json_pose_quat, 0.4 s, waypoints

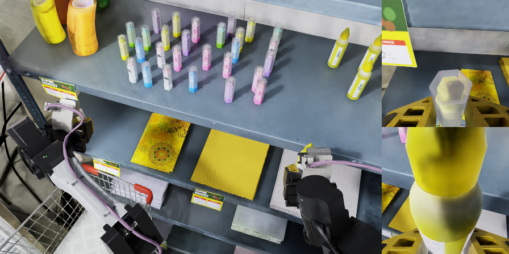R 215 -113 401, 90 17 -39, 21 -98 4, 28. L 280 441 321, 93 -7 -37, -5 -100 6, 23. Camera -223 32 1124, 56 13 -82, 23 -97 0
{"right": {"position": [0.215, -0.113, 0.401], "rotation": [0.039, -0.829, -0.098, -0.549], "gripper": 0.028}, "left": {"position": [0.280, 0.441, 0.321], "rotation": [0.038, 0.826, -0.005, 0.562], "gripper": 0.023}}

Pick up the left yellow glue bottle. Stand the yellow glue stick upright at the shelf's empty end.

{"right": {"position": [0.191, -0.084, 0.319], "rotation": [0.203, -0.767, -0.291, -0.534], "gripper": 0.018}, "left": {"position": [0.318, 0.519, 0.181], "rotation": [-0.053, 0.818, 0.091, 0.565], "gripper": 0.013}}
